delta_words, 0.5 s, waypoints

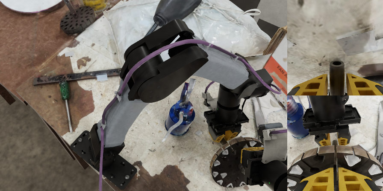R 251 596 208, -18 66 73, 98 9 15, 1. L 227 701 289, 7 94 -33, 98 1 21, 18. Camera 729, 0 85 53, 100 0 0

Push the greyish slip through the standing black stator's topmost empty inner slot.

R down 4 near 4 tipaway 0 close 1 L down 2 cw 1 close 6
